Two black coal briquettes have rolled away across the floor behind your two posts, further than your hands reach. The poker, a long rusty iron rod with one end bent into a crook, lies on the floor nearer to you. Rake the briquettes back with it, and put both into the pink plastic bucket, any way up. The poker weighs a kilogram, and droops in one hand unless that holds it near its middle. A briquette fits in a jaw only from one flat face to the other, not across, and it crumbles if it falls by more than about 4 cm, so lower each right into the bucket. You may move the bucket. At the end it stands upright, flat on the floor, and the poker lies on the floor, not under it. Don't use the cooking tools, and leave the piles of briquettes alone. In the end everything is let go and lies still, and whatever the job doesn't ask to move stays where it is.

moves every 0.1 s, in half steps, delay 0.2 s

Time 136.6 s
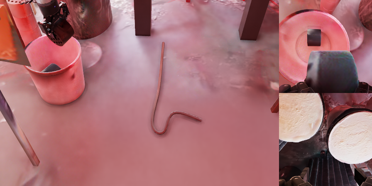C550 R681515704505589546401500511088 L414715514508599511557487581075

L458762455493498509490
L472710468495498507490
L484718478495498507490
L498718490495498507490
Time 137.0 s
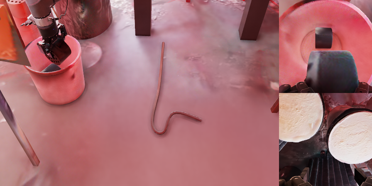C550 R681515704505589546401500511088 L407739508505600509557490582075

L510724498493500507490
L521716506495500507490
L527688514495500507490
L527644514497500505490
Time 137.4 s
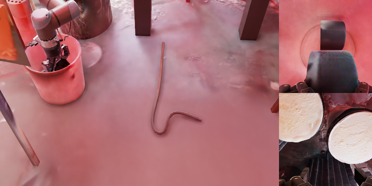C550 R681515704505589546401500511088 L406765506502600506557494582075

L520596513
L516556509
L510530508
L507516507
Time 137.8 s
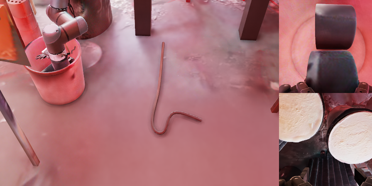C550 R681515704505589546401500511088 L408783507499600505557497582075

L507510505
L505508503
L505506503
L502504502
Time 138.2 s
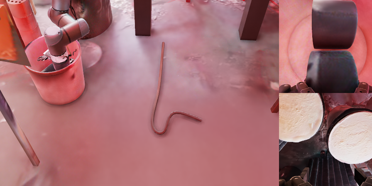C550 R681515704505589546401500511088 L409786507499600504557497582075

hold
hold
hold
L500498500500500500514
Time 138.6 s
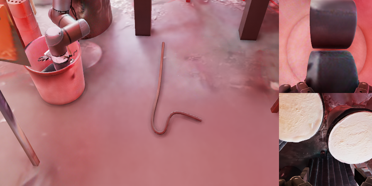C550 R681515704505589546401500511088 L409787508499600505557497582075

L500496500500500500513
L500496500500500500513
L500496498500500500513
L497482496498500500509
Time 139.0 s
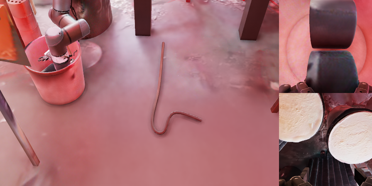C550 R681515704505589546401500511088 L410787508499600505557496582077

L497472496
L498464498
L498456498
L498454500
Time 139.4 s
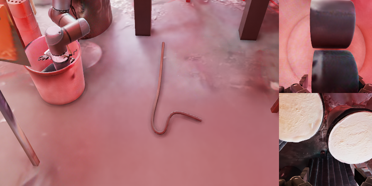C550 R681515704505589546401500511088 L409785508499600504557497582088

L500452500
L500456500
L500466500
L500478500
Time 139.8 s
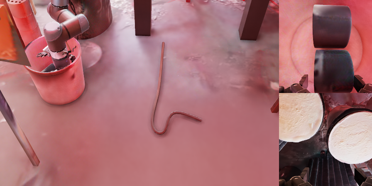C550 R681515704505589546401500511088 L409780508499600504557497582088

L500488500
L500494500
hold
hold
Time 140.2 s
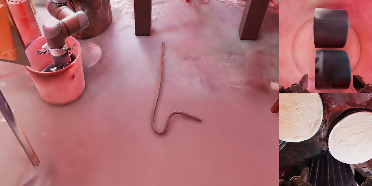C550 R681515704505589546401500511088 L409776508499600504557497582088

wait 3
L492488499
L478450500
L458396501
L443334508498500498500
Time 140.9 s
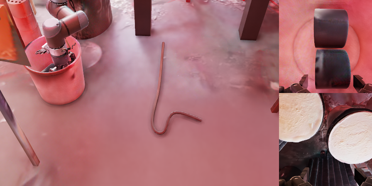C550 R681515704505589546401500511088 L409775507499600504557497582088

L434280520496500499500
L438246531494500499500
L455296530
L468298538
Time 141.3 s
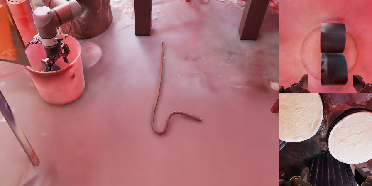C550 R681515704505589546401500511088 L402755508500600503557498582088

L481320542496500499500
L488350539
L495394527
L497434519
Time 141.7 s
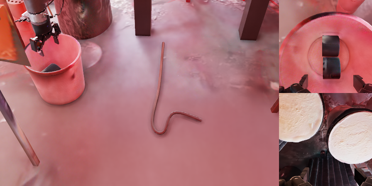C550 R681515704505589546401500511088 L398734512500600501557499582088

L500466510
L501484506
L500492502
L500496502
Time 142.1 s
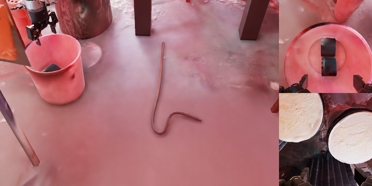C550 R681515704505589546401500511088 L398723515500600500557500582088

hold
hold
hold
hold
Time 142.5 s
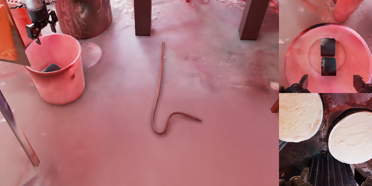C550 R681515704505589546401500511088 L398723515500600500557500582088

hold
hold
hold
hold
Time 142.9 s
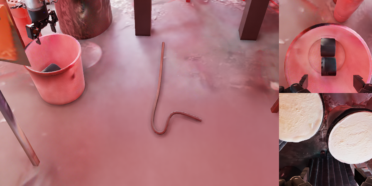C550 R681515704505589546401500511088 L398723515500600500557500582088

hold
hold
hold
hold
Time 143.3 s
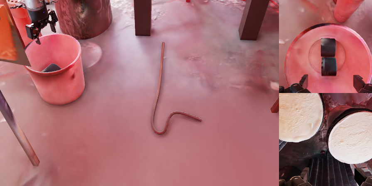C550 R681515704505589546401500511088 L398723515500600500557500582088

hold
hold
hold
hold
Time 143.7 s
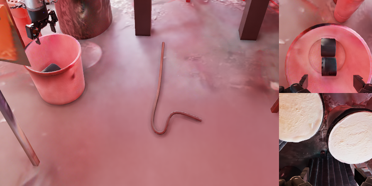C550 R681515704505589546401500511088 L397723515500600500557500582088

done
